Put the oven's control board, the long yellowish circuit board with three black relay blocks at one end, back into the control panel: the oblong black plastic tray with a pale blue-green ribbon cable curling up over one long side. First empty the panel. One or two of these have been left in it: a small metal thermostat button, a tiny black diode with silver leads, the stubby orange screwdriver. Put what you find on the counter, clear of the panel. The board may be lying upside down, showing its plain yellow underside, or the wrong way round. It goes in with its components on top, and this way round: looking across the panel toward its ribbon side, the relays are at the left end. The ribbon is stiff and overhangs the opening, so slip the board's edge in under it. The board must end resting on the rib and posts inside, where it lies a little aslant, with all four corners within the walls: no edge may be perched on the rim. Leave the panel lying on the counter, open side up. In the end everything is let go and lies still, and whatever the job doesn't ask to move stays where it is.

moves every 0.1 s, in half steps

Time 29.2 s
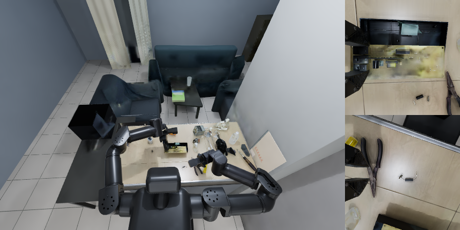C551 R545779357485597517466479592019e615698288 L486780392519596480502479402043e417691353

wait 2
L504510504
L509518509
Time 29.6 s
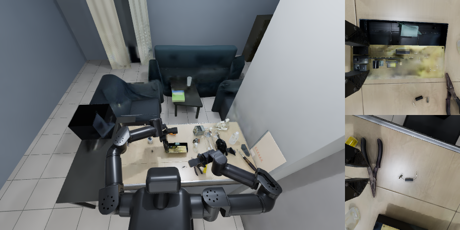C551 R545779357485597517466479592019e615698288 L486780392520596480503479402043e418691354

L515530512
L516536514
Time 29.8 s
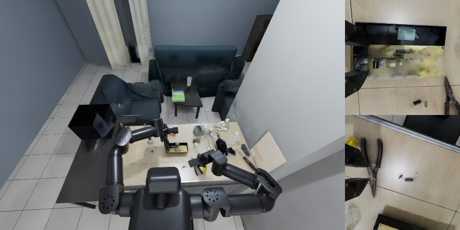C551 R545779357485597517466479592019e615698288 L488783395520596480503479402043e421693354

L510534515
L504530516
